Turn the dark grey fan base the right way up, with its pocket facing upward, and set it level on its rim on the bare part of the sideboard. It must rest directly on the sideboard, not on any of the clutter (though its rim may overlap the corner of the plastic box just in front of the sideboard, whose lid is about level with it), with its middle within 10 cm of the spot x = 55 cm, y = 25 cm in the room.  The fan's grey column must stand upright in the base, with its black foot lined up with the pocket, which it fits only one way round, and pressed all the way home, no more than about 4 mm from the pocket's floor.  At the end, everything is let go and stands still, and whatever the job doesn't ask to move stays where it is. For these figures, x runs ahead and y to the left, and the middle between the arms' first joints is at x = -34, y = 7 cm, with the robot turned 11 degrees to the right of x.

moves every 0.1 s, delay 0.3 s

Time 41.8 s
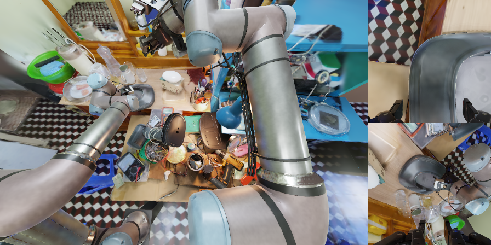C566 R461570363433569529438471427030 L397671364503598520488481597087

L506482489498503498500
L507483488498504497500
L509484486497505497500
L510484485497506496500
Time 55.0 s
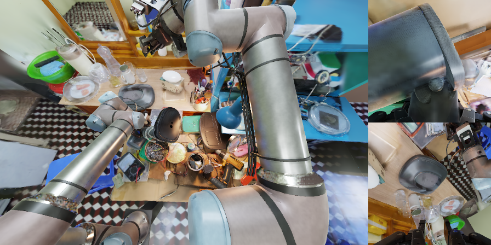C566 R461570363433569529438471427030 L440670307543585468551506586062

L488479506504501503490
L487478507505501503490
L487477507506501504490
L486476508506501504490
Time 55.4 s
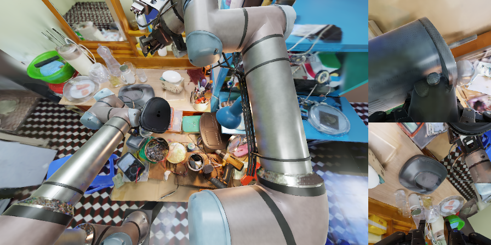C566 R461570363433569529438471427030 L437666308542585469552506585062

L488478507505501503490
L488478508506502504490
L488478509507502504490
L488477509508503505490
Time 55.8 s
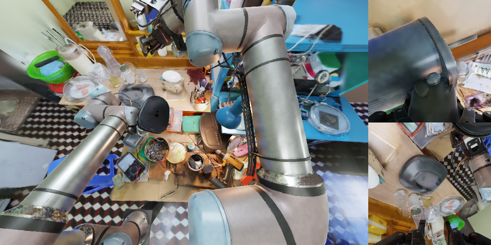C566 R461570363433569529438471427030 L434662309539588472552504585062

L488476510509503506490
L488475511509503506490
L490476510509503506490
L490476511509503506490
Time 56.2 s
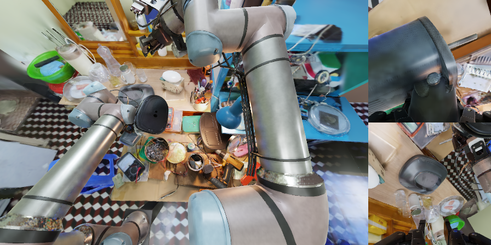C566 R461570363433569529438471427030 L431657311535590475554502584062

L490476511509503506490
L489476511510503506490
L489475511510504506490
L489475511510504507490
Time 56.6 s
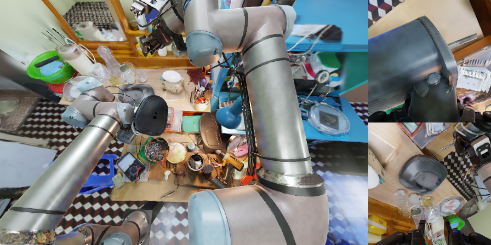C566 R461570363433569529438471427030 L429653313530593481556499583062

L490476511510504506490
L490476511510503507490
L490476511510503506490
L490475511510503507490
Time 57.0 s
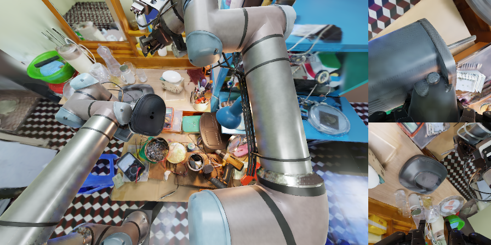C566 R461570363433569529438471427030 L426648315525596487558496581062

L490475512510503507490
L489474512510504507490
L490476511510503506490
L490476511510503506490
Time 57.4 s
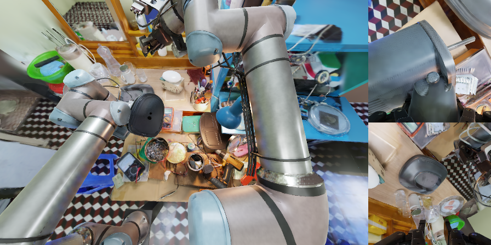C566 R461570363433569529438471427030 L424643317519598493561494579062

L490475511510503506490
L490475511510503506490
L489475511510504507490
L489475511510504507490
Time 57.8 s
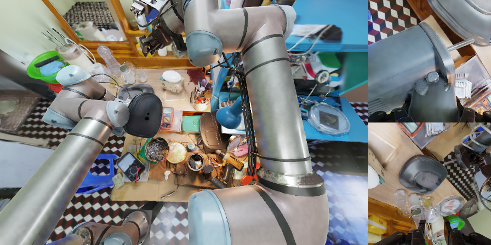C566 R461570363433569529438471427030 L422639320514599500563491577062

L490476511510504507490
L490476511510503506490
L490476511510503506490
L489476510510503506490
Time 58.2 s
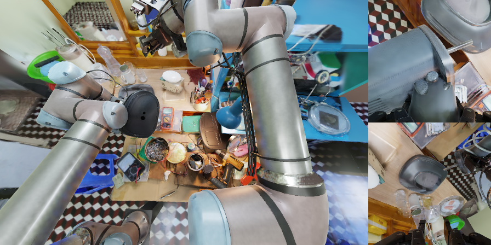C566 R461570363433569529438471427030 L419634322509599507566489574062

L489475510510503507490
L489475510510504507490
L489476510510503507490
L489476510510503507490
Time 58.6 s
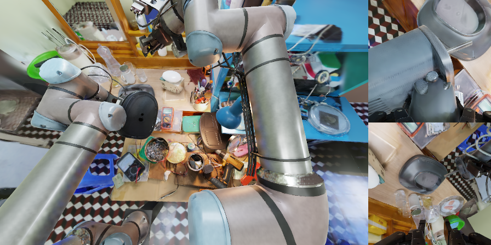C566 R461570363433569529438471427030 L417629325504599514569487571062

L489476510510503507490
L489476510510503507490
L489475510510504507490
L489475510510504507490
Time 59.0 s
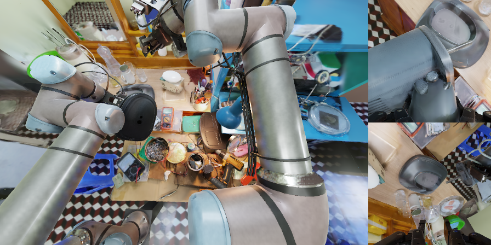C566 R461570363433569529438471427030 L415624327499598521572486568062

L490476510509504506490
L490476510510503506490
L490475510510503506490
L489475510510503506490
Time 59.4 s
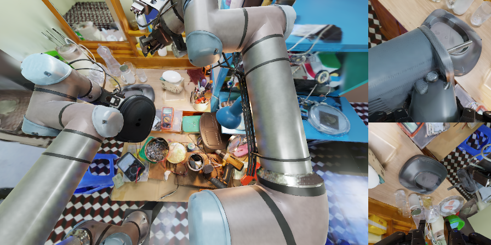C566 R461570363433569529438471427030 L412619329494596529574485565062

L489474510510503507490
L489474510510503507490
L489475510510503507490
L489475510510503507490
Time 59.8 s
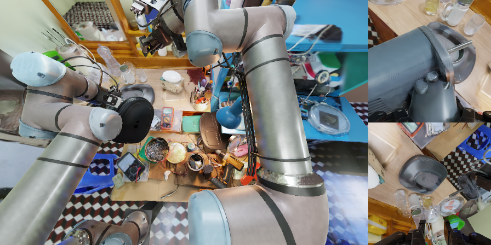C566 R461570363433569529438471427030 L410614332490593536577484562062

L489475510510503507490
L489475510510503507490
L489474510510504507490
L489474510510504507490
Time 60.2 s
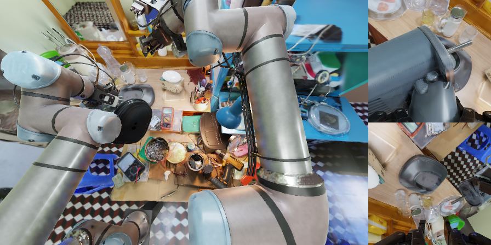C566 R461570363433569529438471427030 L408610334486589543580484559062

L490475509510503506490
L490475509510503506490
L489475509510503506490
L489474510510503506490
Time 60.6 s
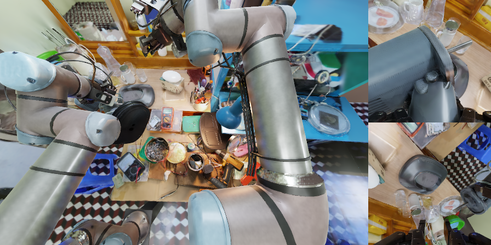C566 R461570363433569529438471427030 L405605336483585550582485555062

L489474510510503507490
L488473510510503507490
L488475509510503507490
L488474509510503507490
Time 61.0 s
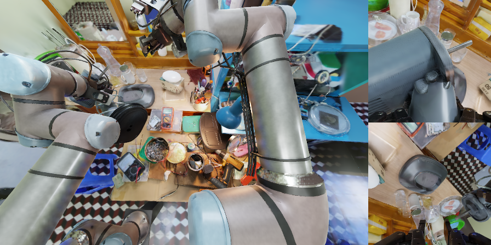C566 R461570363433569529438471427030 L403600339480580556584485551062

L488474509510503507490
L488474509510503507490
L488473509511503507490
L488473509511503507490
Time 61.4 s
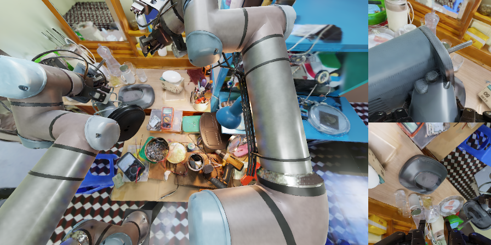C566 R461570363433569529438471427030 L401595341478575563587486548062

L489475508510503506490
L489476510511503507490
L489476511511503507490
L489476513512502508490
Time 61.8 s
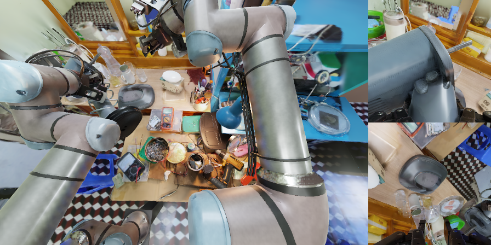C566 R461570363433569529438471427030 L399590344475568569589487544062

L489477514513502509490
L490481511511502508490
L491484513513501509490
L492486516514501510490
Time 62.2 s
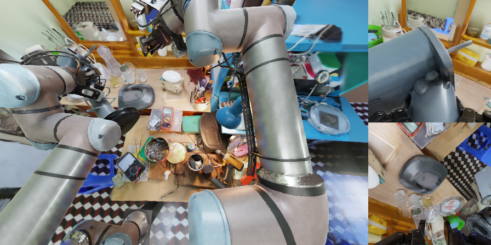C566 R461570363433569529438471427030 L396585346474561575591489541062

L492487519516501511490
L494489515513501509490
L495492516514500510490
L496495517514499510490
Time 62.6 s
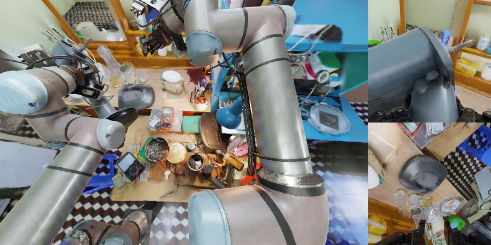C566 R461570363433569529438471427030 L394582350471551581592492538062

L496497520516499511490
L497497516513499509490
L497498517514499510490
L497498518515499510490
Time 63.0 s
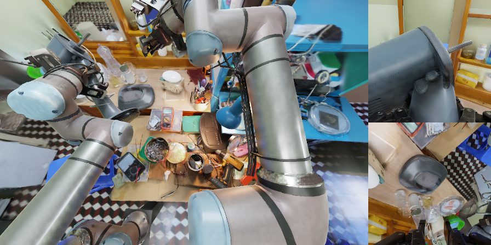C566 R461570363433569529438471427030 L393581354467539586593495537062

L497499520516499511490
L498498516514499509490
L498499516514499509490
L498498517515499510490
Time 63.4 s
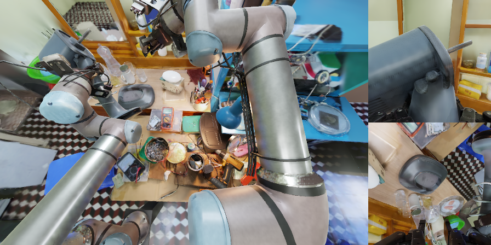C566 R461570363433569529438471427030 L393581359464526590593499537062

L498498519517499511490
L498497516514499509490
L498497517515499510490
L498498518515499510490
